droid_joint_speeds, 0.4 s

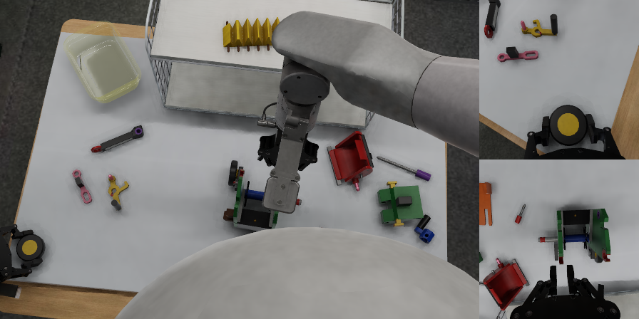R joints 86 6 -122 -66 7 -31 60, 379 -6 155, -22 2 -98, 5 100 1, 13. L joints -19 67 90 -51 -52 -46 -35, 224 421 23, 36 -61 -70, -86 -51 0, 47. Camera 96 34 1021, 32 4 -95, 11 -99 0

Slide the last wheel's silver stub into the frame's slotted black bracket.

[0.00, 0.00, 0.00, 0.00, 0.00, 0.00, 0.00, 0.82, -0.03, 0.22, 0.00, -0.31, 0.05, 0.09, 0.07, 0.52]
